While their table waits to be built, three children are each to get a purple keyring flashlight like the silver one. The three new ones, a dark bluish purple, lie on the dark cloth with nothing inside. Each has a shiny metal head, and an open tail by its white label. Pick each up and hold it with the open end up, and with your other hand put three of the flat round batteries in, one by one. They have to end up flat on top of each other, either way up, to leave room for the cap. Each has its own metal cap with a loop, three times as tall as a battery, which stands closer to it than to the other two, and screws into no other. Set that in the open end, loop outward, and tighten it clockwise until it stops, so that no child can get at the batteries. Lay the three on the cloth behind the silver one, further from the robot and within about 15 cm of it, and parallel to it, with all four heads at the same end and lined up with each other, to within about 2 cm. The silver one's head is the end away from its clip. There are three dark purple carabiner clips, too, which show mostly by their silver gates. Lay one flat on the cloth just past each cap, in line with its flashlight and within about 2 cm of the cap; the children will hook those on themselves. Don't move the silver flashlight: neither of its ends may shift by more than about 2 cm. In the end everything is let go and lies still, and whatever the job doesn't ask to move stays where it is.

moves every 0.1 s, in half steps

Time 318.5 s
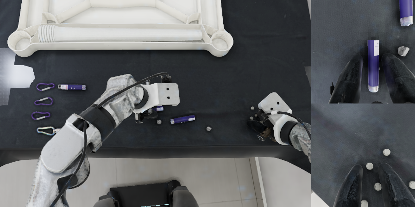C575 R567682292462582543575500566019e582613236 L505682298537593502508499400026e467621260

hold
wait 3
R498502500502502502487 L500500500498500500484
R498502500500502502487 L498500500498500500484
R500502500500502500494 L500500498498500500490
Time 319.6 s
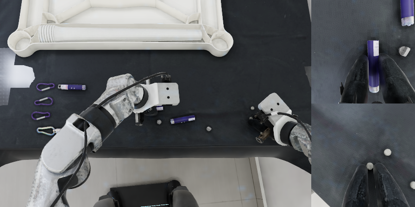C575 R567682292462581544575500566007e582613236 L505682298537593502508499400013e467621259

L500500500500500500488
L500500500500500500489
L500500500500500500489
L500500500500500500489
R502496500 L500494500
R502490500 L500488500
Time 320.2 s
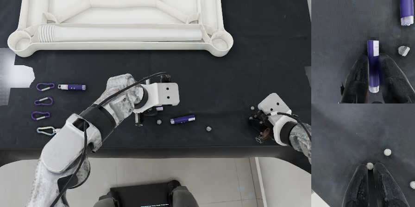C575 R567682291462582543576500565007e582613236 L505682297537593501508498400012e467620260

R500478500 L500476500
R502468504 L502466504
R497458510 L505456507
R494460518508498503500 L509464507
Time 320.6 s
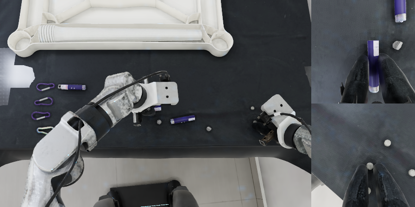C575 R569680289465584540576501564007e583610235 L504678297535594500508497400012e465619260

R494470520510498503500 L509476507
R492478521510500503500 L509484507
R494478522510500503500 L507484509
R496478522510500503500 L507484511
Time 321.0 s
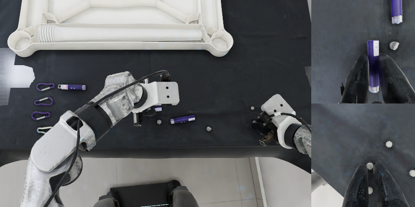C575 R568679289464584540576502565007e583609235 L504677296535594500508497400012e464618260

R498478522510500503500 L507486511
R496484518508498503500 L505490509
R497488514 L504494504
R499494508 L502496504
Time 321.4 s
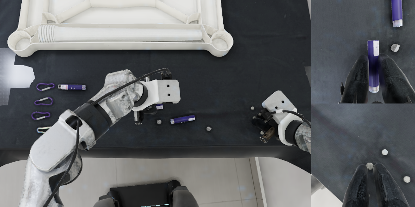C575 R567677291462582543576501565007e583609235 L505676297536593501508498400012e464617260

hold
hold
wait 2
L502488498501496490490
L502476496502492482490
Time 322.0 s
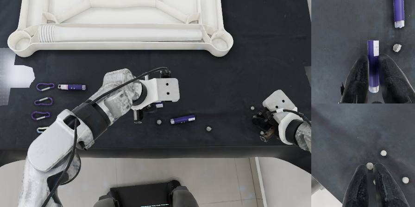C575 R568676291462582543576501565007e583609235 L504674298539592503510499400012e463617260

L505468490502490476490
L511476487500494480490
L511474487502494478490
L511472487502492476490
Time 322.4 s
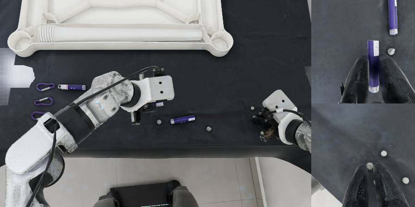C575 R567676291462582543576501565007e583609235 L505670297549587507515500401012e455617259

L509466489502490474490
L513472489502494478490
L513470489504494476490
L509468489505492472490
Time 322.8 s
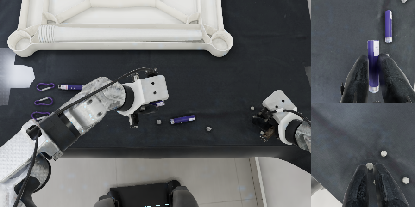C575 R567676291462582543576501565007e583609235 L505665296560579512521500402012e449619256

L509466489505490470490
L513462489507488465490
L515460487510486461490
L513460487512486457490
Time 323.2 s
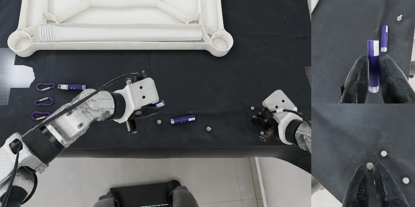C575 R567676291462582543576501565007e583609235 L506661294572566521529498404012e443623251

L515460489516486455490
L515462491518484456490
L513462491518484456490
L511462491520484456490
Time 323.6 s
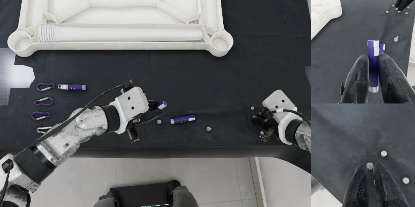C575 R567676291462582543576501565007e583609235 L507657292583545534539498408012e438629243

L509464491522484456490
R490492497500498500500 L509470493519488468490
R480486496500494500500 L509476495514494479490
R474480496500492498500 L505482494509496487490
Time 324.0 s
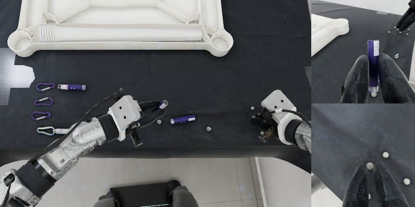C575 R566675291461582542574500567007e583607235 L508653292586527543545499411012e438634237

R472480495500492498500 L505490492507496487490
R473480493500492498500 L505492490507496489490
R473480493500492500500 L505492490507496489490
R470478495500492500500 L501494492507496489490
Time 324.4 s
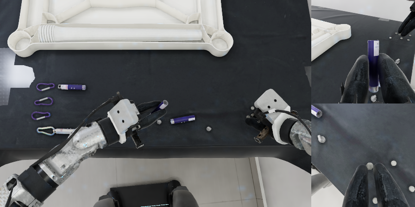C575 R562672290460582541571500570007e583605234 L508653292586521547548499412012e438636235

R476482496500492500500 L503494490505498488490
R474482496498492500500 L503494492505498490490
R474482496498492500500 L501496492505496490490
R472478495500492500500 L503496492507496489490
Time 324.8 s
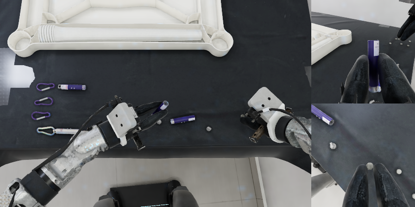C575 R557669290458582539567500574007e583603234 L509651291586513549550499413012e439638233

R473480493500492500500 L503498492507496489490
R473478493500492500500 L503498492507496491490
R471478493500492500500 L501498490505496490490
R473478493500492500500 L501496490505496490490
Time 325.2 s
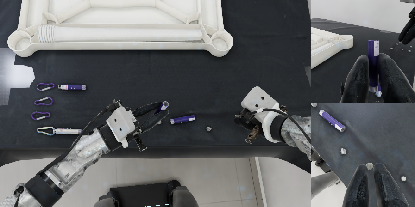C575 R552665289456582537563500577007e583601234 L509651291585507552552499415012e440640231

R474482496498492500500 L501498490505496490490
R476482496498492500500 L501498490505496490490e512518481
R474482494498492500500 L503498490505496490490
R471482491500490500500 L503498492507496491490
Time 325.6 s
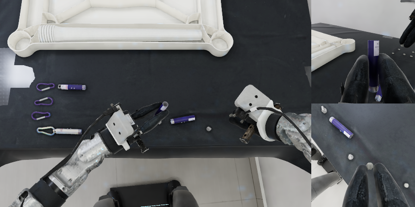C575 R548662289454582534560500580007e582600235 L509650291583500555555499417012e441643229

R471480493500490500500 L503498490507498491490
R471478493500492500500 L501500488507498491490
R471478493500492500500 L501498486507498491490
R469480493498492500500 L503498486507498491490
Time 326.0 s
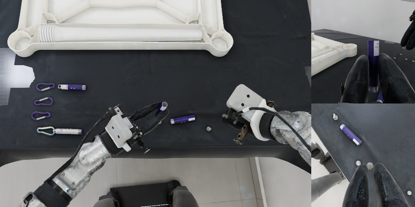C575 R543658288453582532555499583007e582600235 L509649290582493557557499418012e443645228

R476482494498492500500 L505500488505498490490
R474484494498492500500 L503500488505498490490
R473484491498492500500 L503502488505496490490
R469480493500490500500 L503500486507496491490
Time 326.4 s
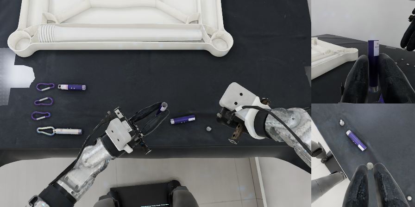C575 R539655288452582530552499586007e582600236 L509649290580487559560499420012e445646227

R469480491500490502500 L505500486507498491490
R469480493500490502500 L503500486507498491490
R469480491498490502500 L503502486505498490490
R469480491498490500500 L504502484505498490490
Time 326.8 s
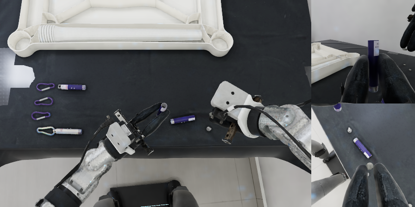C575 R534651287450582528547499588007e581601238 L509648290577480561562499422012e448648225

R475484492498492500500 L505502484505498492490
R473484491498492500500 L505502484505498492490
R473482491498492500500 L505502484507498491490
R469480491500490500500 L505502484507498491490
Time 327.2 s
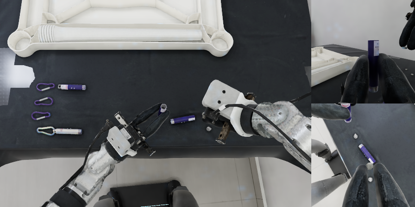C575 R529648286449582525543499590007e580602240 L509648289574474562564499424012e450649225

R471482491498490500500 L505502484507498491490
R471482491498490500500 L506502482505498490490
R471482491498490500500 L505502484505498490490
R475482492500490500500 L506502482505500492490
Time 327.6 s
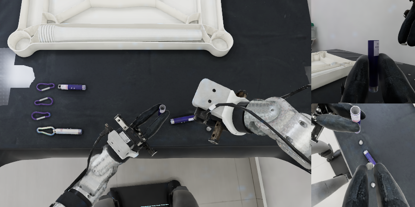C575 R525645285447582522538499592007e579602244 L509647289570468564567499426012e453650224

R475484492500492500500 L507502485505500492490
R476488496500494500500 L508502483503502494490
R474490498 L507506485
R478492500498496500500 L507504485
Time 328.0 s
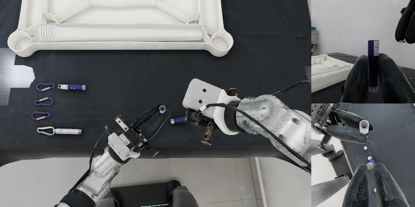C575 R520643285446582520534500594007e577603247 L509647289568464564568499426012e455651224

R482494500 L507506487
R484496500 L509504485
R486498501500498500500 L509502489
R486498501 L507500491
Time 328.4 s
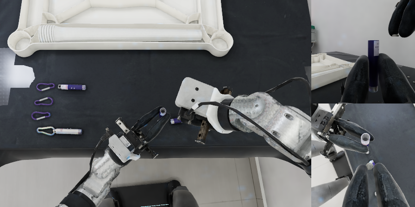C575 R517642285446582519533500594007e575604249 L509648288569465563567498426012e455651223

R488498501 L503500494
R488498501 L502500496
R488498499498498500500
R490498499
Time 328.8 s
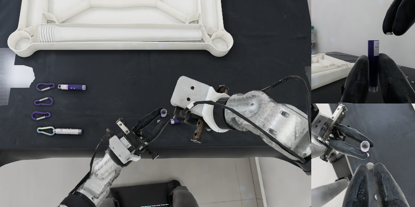C575 R515641285446582519532500595007e574604251 L509648287569465563567498425012e455651223

R492498499
R492500499
R490498499
R492500499500498498500
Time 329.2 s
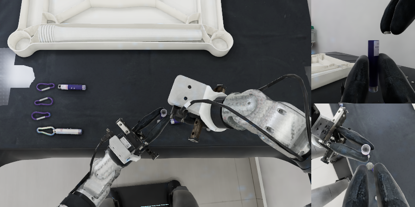C575 R514641285446582518532500595007e573605252 L509648287569465563567498425012e455651223

R492498499
R492500499
R494500499
R494500499
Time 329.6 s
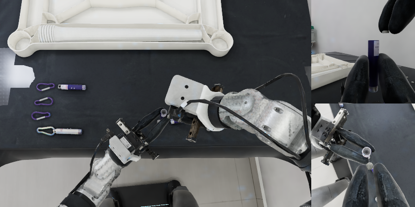C575 R513641285446582518532500595007e573605253 L509648287569465563567498425012e455651223

R492498499
R490498499500496500500
R492498499
R494498501
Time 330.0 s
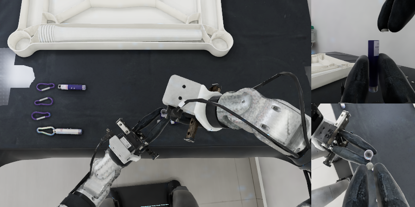C575 R512640285446582517531500595007e572605254 L509648287569465563567498425012e455651223

R494498501
R496500502
hold
hold
hold
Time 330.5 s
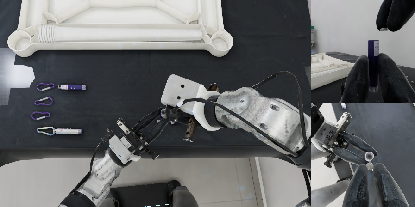C575 R512640285445582517530501595007e571605254 L509648287569465563567498425012e455651223

hold
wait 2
R496502502
R494502501
R494504503
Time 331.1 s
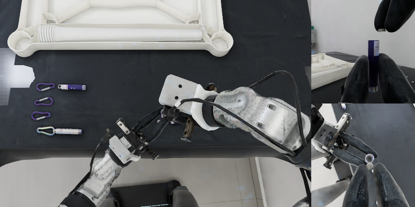C575 R511641285445582517530500596007e571605255 L509648287569465563567498425012e455651223

R496504504
R496504504
R496502504
R494502503
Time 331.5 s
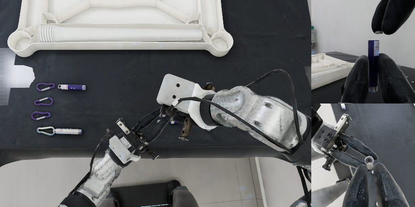C575 R510641286445582517530500595007e570606256 L509648287569465563567498425012e455651223

R496502504
R496502504
hold
R498502502
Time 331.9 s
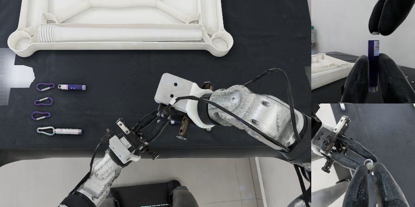C575 R509642286445582516530501595007e569606256 L509648287569465563567498425012e455651223

R498504502
R496504502
R496506502
R498506502
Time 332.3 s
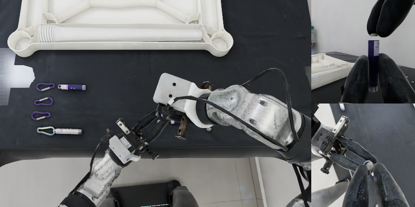C575 R509642286446582517530500595007e569606257 L509648287569465563567498425012e455651223

R498506502
R498504500
R498504500
hold
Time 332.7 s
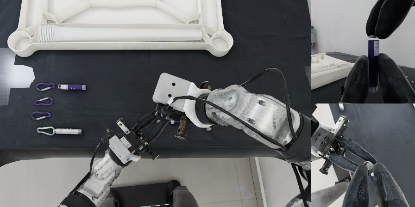C575 R509643287446582517530500595007e569606257 L509648287569465563567498425012e455651223

hold
hold
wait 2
R500500498
R498500498
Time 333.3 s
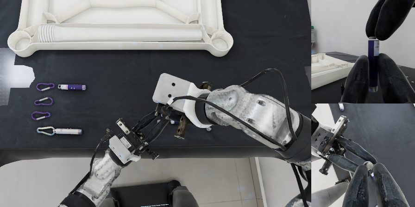C575 R509643287446582517530500595007e569607257 L509648287569465563567498425012e455651223

hold
hold
hold
hold
R500498498500500500506
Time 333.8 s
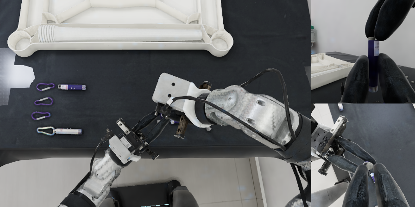C575 R509643287446582518530500595008e569607257 L509648287569465563567498425012e455651223

R500498500500500500506
R500498500500500500505
hold
hold
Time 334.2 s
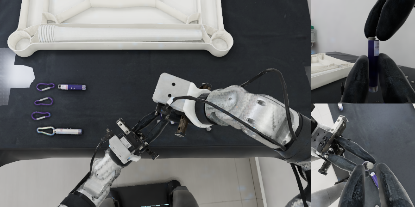C575 R509643287446582518531500595013e569607257 L509648287569465563567498425012e455651223

hold
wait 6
R500500500500500500493
R500500500500500500493
hold
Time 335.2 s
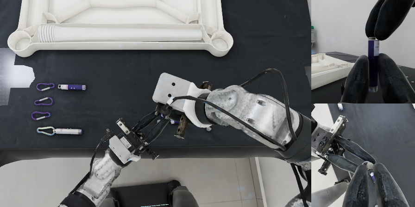C575 R509643287446582518531499595007e569607257 L509648287569465563567498425012e455651223

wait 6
R500498500
R500496500
R500496498
hold
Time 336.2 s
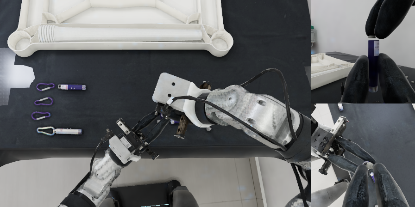C575 R509642287446582518530499595007e569606257 L509648287569465563567498425012e455651223

hold
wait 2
R500498500
R500498498
hold
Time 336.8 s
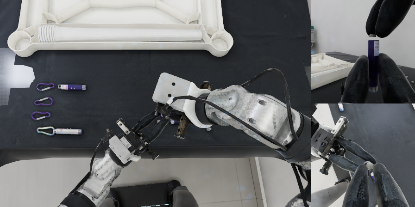C575 R509642287446582518531500595007e569606257 L509648287569465563567498425012e455651223

hold
hold
hold
R498502498
R498504496
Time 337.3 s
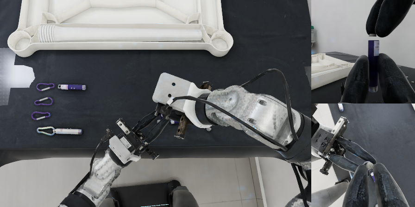C575 R509642287446582518531499595007e569606257 L509648287569465563567498425012e455651223

R498502496
R498502496
hold
hold
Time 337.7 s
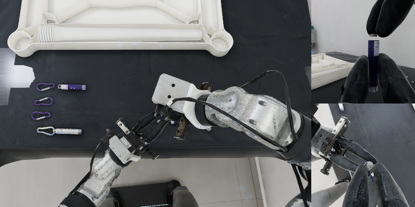C575 R508642286446582518531499595007e569606257 L509648287569465563567498425012e455651223

R500502500498500500507
R500502500498500500507
hold
hold
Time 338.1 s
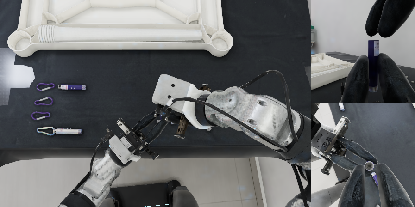C575 R508642286446582518531500595013e569606257 L509648287569465563567498425012e455651223

hold
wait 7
R510496497
R521492492
R529488491
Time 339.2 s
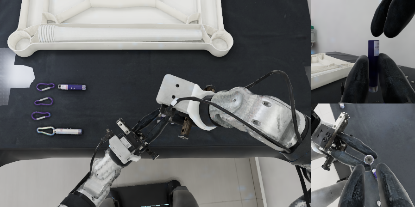C575 R511642285447583517531501595013e570606255 L509648287569465563567498425012e455651223

R527484491
R517488494
R518496500504502502500
R522502502
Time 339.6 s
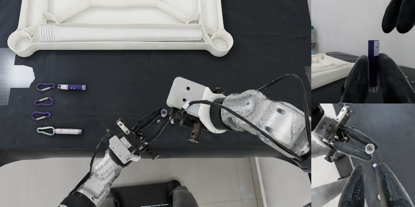C575 R515641284446583517532502595013e574604252 L509648287569465563567498425012e455651223

R532504505504506502500
R529504507504506502500
R530504505504506500500
R529504507504506500500
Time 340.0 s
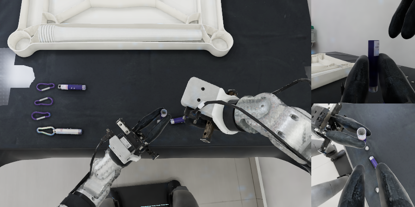C575 R521643284447583519536502593013e577603247 L509648287569465563567498425012e455651223

R529504507504506500500
R529506509504506502500
R527508509504506502500
R529508511504508500500
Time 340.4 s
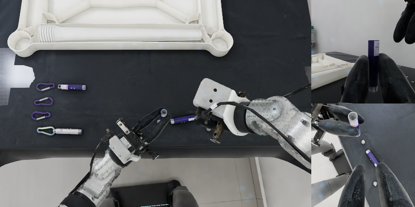C575 R526645285447582521539501592013e579602243 L509648287569465563567498425012e455651223

R529508513504508500500
R531510513502510500500
R533514511502510500500
R533514511502510500500
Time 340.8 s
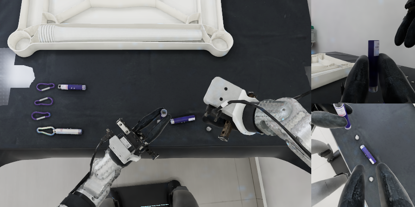C575 R531647286448582524544501590013e580601240 L509648287569465563567498425012e455651223

R531512511502510500500
R529512511502508500506
R531514509500508498506
R533516509500510498500
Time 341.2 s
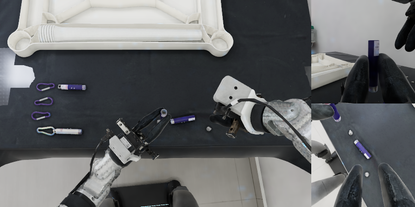C575 R535649288449582527548501588018e581600238 L509648287569465563567498425012e455651223

R533518509500510498500
R535518509502510498500
R535516511502510498500
R535516511502510498500
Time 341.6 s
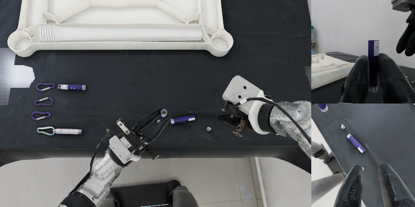C575 R540652289451582529553501585019e582600237 L509648287569465563567498425012e455651223

R531514509502508498500
R531516507502508498500
R531518507502508498500
R533520509500510498500
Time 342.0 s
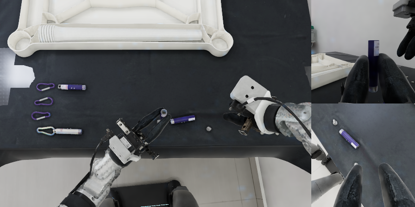C575 R544655290452582532557501582019e582600236 L509648287570465563567498425012e455651223

R535520509500510498500
R535520509500510498500
R531520507500508500500
R531520507502508500500
